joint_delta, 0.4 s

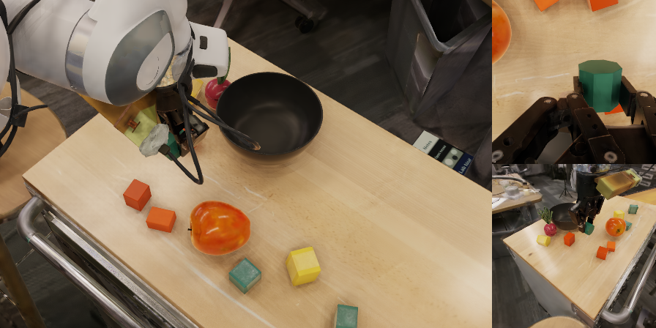R joints -5 7 17 -126 -4 135 19, 540 106 84, 3 0 -100, 10 99 0, 37. Camera 193 -304 793, 44 35 -83, 62 -78 0

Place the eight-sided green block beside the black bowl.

R452522471543512461374463
